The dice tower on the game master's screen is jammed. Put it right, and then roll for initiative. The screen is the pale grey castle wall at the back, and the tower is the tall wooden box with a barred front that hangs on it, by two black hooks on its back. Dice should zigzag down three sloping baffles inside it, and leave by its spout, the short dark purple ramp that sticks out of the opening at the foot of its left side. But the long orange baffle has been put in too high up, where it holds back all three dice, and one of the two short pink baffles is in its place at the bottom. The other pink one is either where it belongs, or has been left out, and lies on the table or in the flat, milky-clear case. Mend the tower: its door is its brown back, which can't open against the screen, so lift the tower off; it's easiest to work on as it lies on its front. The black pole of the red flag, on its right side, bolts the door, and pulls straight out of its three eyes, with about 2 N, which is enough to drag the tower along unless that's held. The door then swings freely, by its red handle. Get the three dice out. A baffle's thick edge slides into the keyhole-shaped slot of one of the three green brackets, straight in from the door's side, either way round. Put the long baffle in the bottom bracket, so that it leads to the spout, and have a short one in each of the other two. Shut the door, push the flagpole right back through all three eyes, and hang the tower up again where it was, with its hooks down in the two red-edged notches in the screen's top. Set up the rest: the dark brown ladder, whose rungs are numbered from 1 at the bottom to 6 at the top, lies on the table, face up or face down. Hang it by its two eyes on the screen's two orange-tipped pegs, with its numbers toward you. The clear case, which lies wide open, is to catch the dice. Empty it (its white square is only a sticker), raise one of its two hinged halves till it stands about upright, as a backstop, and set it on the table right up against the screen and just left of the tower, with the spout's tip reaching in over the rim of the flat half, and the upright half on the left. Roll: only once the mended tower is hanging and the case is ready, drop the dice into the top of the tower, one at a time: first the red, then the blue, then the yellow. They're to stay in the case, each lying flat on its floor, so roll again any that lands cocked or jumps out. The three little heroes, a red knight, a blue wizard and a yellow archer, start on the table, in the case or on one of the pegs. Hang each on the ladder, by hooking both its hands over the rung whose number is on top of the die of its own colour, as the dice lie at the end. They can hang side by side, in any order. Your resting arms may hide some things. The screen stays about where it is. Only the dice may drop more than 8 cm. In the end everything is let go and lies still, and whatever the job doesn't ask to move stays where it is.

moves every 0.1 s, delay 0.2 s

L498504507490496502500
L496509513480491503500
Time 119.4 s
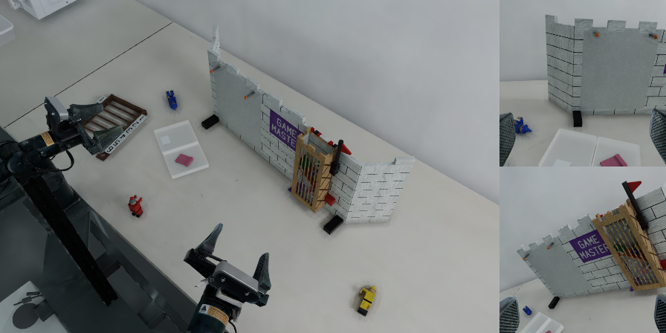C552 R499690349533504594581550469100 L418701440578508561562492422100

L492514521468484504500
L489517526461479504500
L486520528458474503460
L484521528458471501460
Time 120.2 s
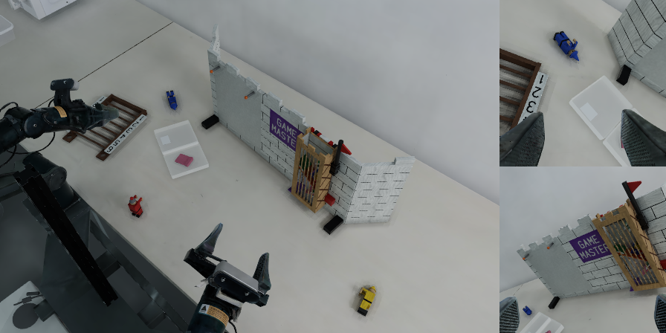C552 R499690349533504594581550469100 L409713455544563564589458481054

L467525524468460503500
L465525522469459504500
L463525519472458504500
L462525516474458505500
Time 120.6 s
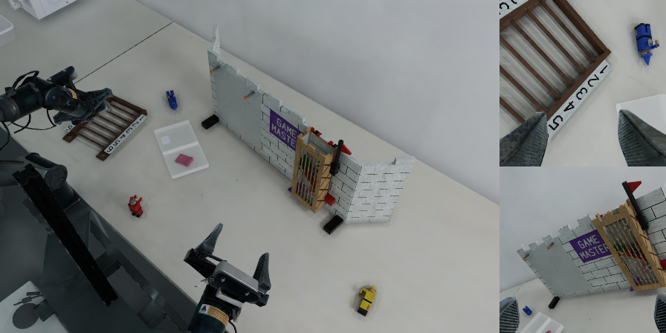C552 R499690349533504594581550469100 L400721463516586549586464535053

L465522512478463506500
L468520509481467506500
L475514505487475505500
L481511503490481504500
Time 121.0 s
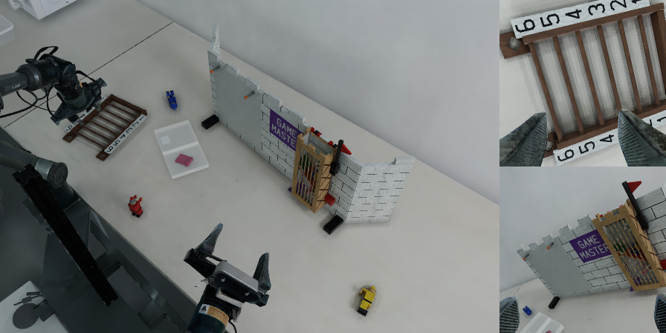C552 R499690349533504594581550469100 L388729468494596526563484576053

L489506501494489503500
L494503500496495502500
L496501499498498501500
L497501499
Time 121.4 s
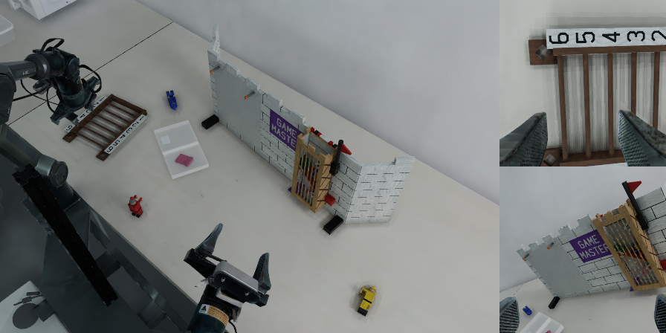C552 R499690349533504594581550469100 L384731469488598518552491585053

L498501499
hold
hold
hold
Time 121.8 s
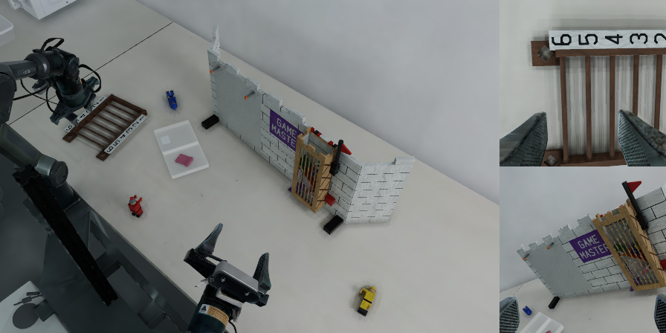C552 R499690349533504594581550469100 L384731469487598517551492586053

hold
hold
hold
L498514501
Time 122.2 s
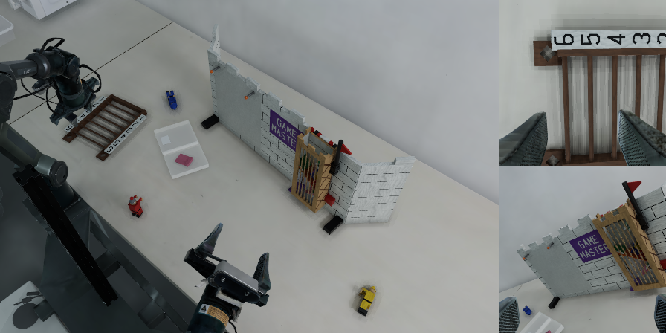C552 R499690349533504594581550469100 L384732469487598516551492586053

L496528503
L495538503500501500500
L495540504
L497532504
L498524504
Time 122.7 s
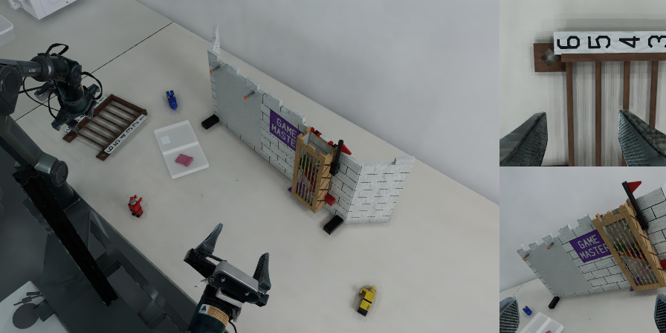C552 R499690349533504594581550469100 L382741469486598514551495586053

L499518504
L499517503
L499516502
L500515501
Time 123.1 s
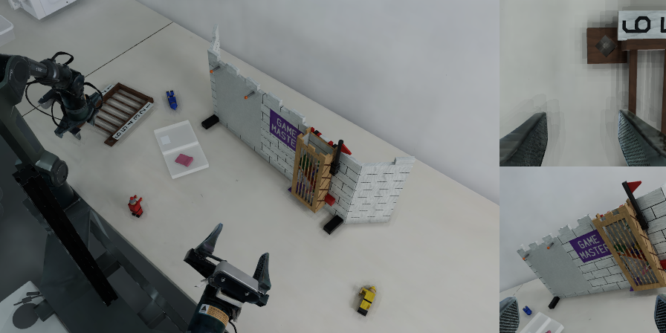C552 R499690349533504594581550469100 L381748471486598515551494586053

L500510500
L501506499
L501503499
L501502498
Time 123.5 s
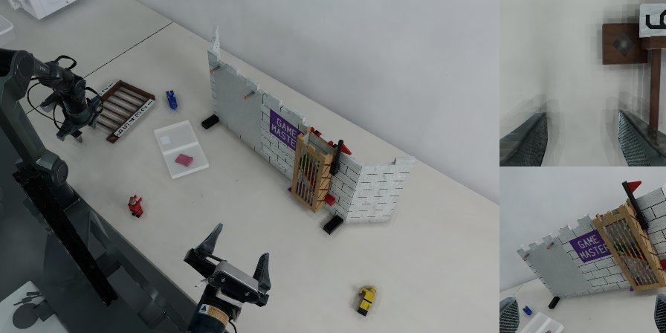C552 R499690349533504594581550469100 L380751471486598515551494586053

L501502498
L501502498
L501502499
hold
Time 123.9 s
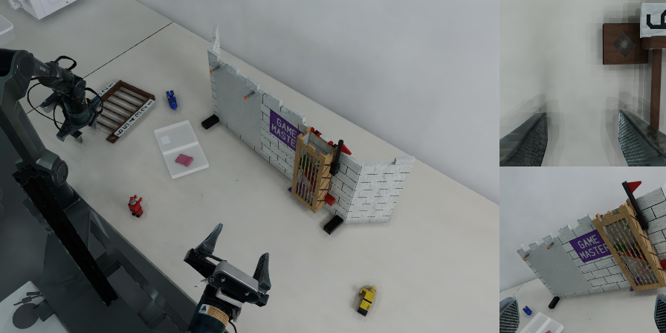C552 R499690349533504594581550469100 L380752471486598516551494586053

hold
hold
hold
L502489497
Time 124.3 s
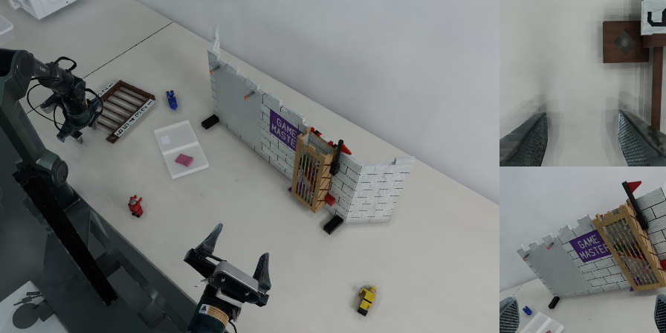C552 R499690349533504594581550469100 L381752471487598516552493585053

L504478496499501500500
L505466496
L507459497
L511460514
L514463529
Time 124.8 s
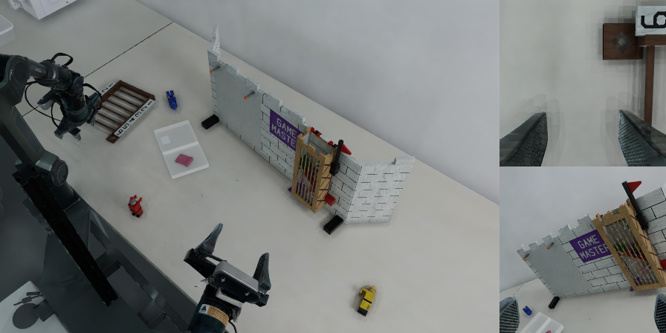C552 R499690349533504594581550469100 L381744470486598516551493586053

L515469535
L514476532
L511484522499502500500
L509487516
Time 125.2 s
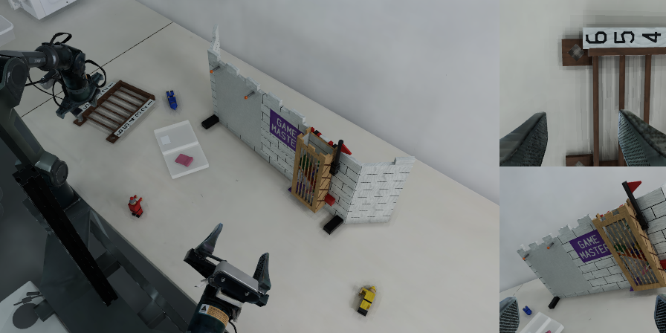C552 R499690349533504594581550469100 L385734481486598517551492586053

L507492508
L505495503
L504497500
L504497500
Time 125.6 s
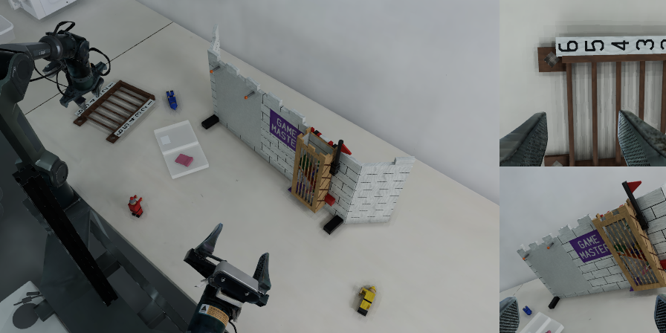C552 R499690349533504594581550469100 L386732485486598517551492585053

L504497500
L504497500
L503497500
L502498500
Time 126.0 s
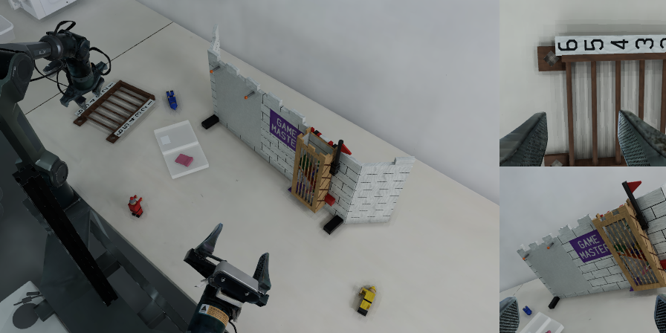C552 R499690349533504594581550469100 L386731485486598517552493585053

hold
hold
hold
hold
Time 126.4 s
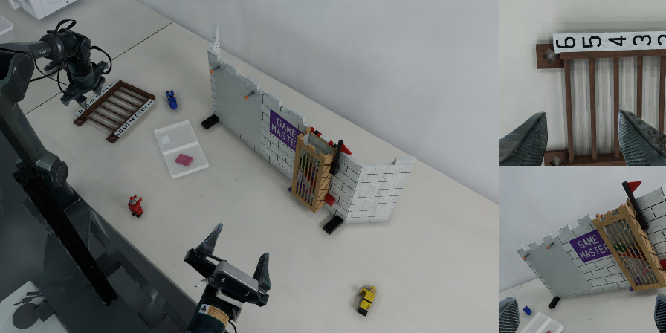C552 R499690349533504594581550469100 L387731485487598516552493585053

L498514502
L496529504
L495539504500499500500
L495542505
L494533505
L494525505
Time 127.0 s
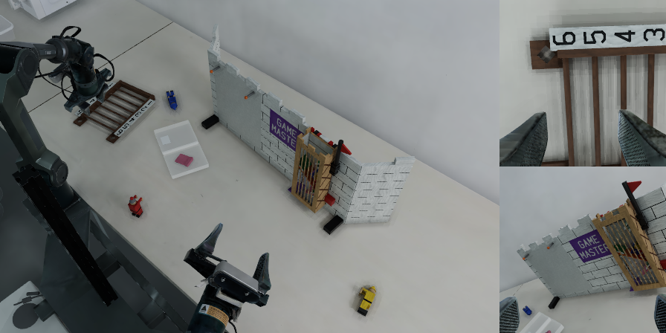C552 R499690349533504594581550469100 L387741485487598514553495585053

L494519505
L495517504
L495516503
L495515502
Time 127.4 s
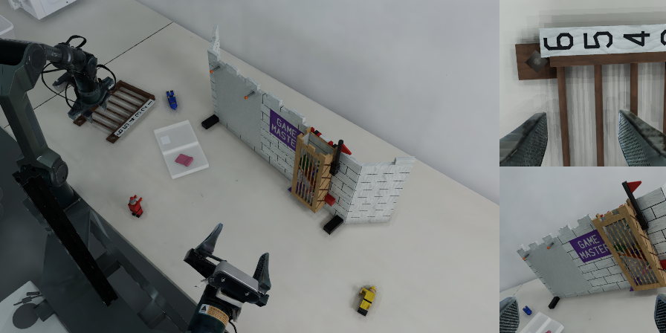C552 R499690349533504594581550469100 L386748487487598515553494585053

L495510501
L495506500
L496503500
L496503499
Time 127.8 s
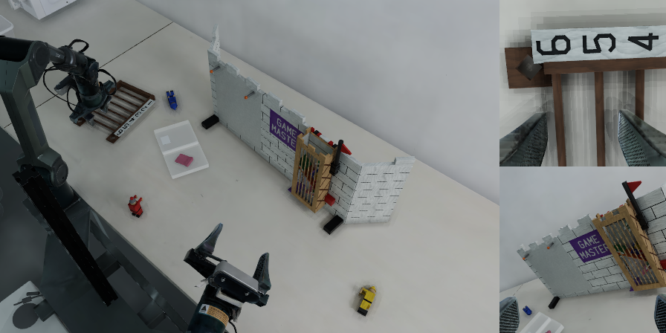C552 R499690349533504594581550469100 L386751487487598515553494585053

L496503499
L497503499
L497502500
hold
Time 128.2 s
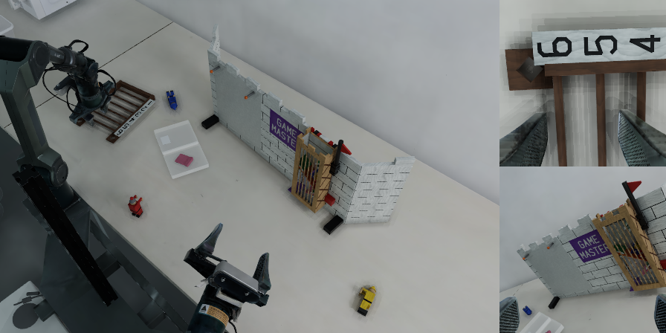C552 R499690349533504594581550469100 L385751487487598515553494585053

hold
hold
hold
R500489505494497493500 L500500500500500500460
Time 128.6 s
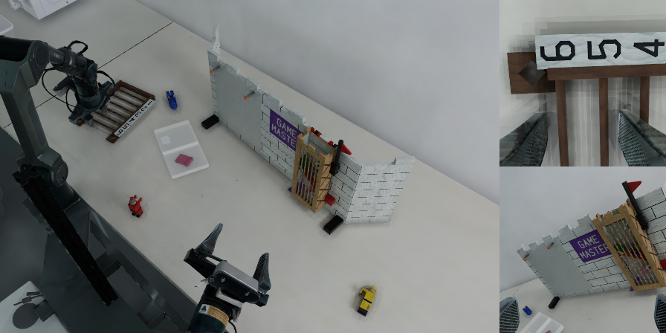C552 R499690349533504594581550469100 L385752487487598515552494585053

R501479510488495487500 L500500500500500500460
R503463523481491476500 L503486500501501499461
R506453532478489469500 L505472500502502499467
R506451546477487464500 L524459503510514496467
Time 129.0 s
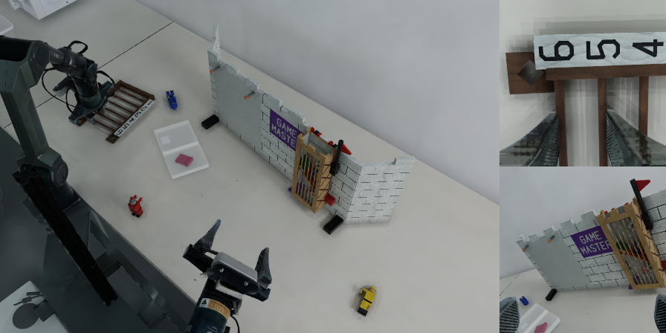C552 R499685352529511595587538469100 L385752487487598516552493585034

R505453555478487462500 L542451507519525493467
R500460563482487462500 L558448507527535491490
R496464567485488463500 L564447505531538491490
R492470564490489467500 L564444499534538491490
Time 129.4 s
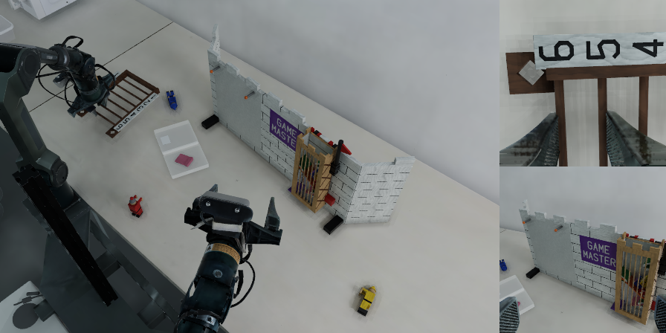C552 R500670369520526594598493481100 L394739488496595532568479571034

R489474561493489471500 L562440494535537492490
R488482550495491477500 L557436488538535493490
R487486543496492480500 L553432483539534493490
R489491532498494485500 L546430476542531493490
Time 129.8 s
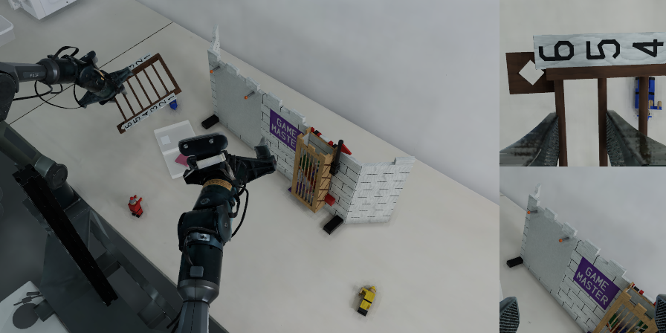C552 R497662389518531593592460496100 L413723486523578559586456525034

R492491524499496489500 L540427471544530494490
R496494514500498493500 L537430465544528495490
R498495508500499496500 L536432462545528497490
R499496504 L537442465546525502490
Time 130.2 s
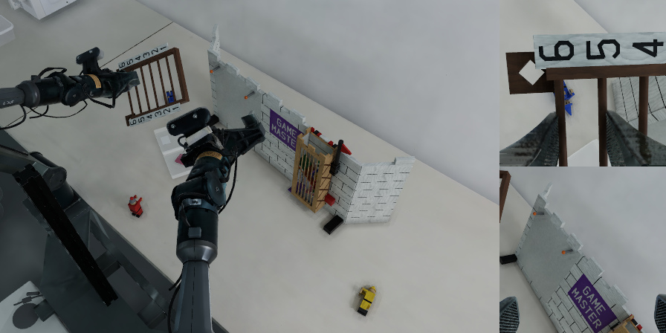C552 R494661398516531594585447503100 L426704476551546573583451474034

R500496503 L536449470546522506490
R500496502 L538460478545519512490
R501497502 L540468482544517516490
R501498501 L545479486542516520490
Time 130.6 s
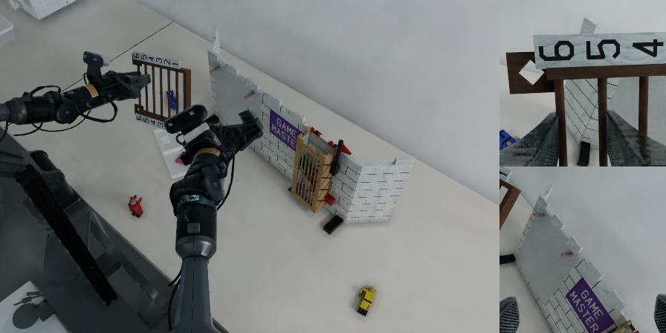C552 R493660398516531594584446503100 L439690466570517569571481432034

L548487489541514523490
L550493490542512524490
L551496489543510524490
L549501487543508523490
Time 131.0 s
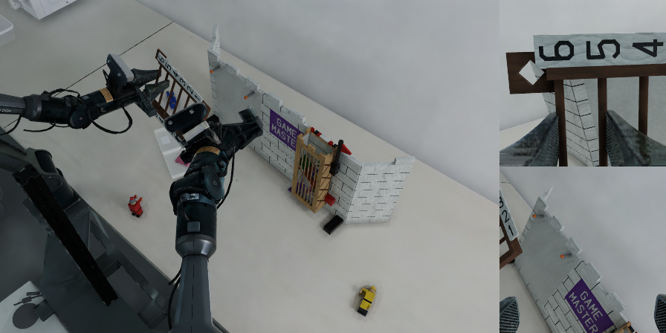C552 R493660398516531594584446503100 L454690461579511560554532422034

L546505487543507523490
L543508485543506522490
L542510483543506522490
L538511481542505521490
